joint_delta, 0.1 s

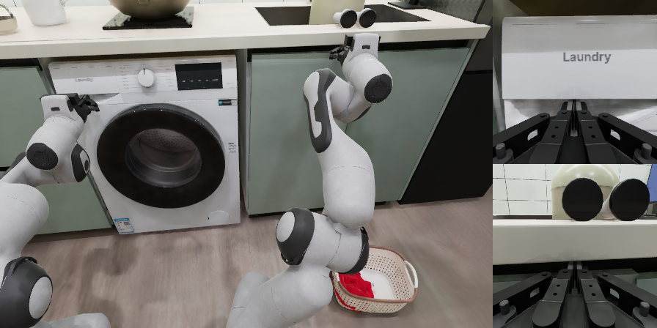R joints 69 -30 -79 -78 2 162 -76, 588 -646 877, 99 -14 0, -14 -99 0, 2. L joints 8 -23 -9 -128 -2 194 -46, 596 226 744, 100 0 0, 0 -100 0, 2. Camera -336 -197 1157, 78 -10 -62, -13 -99 0

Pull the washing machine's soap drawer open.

R500500500500500500500499 L501499500505500495501499
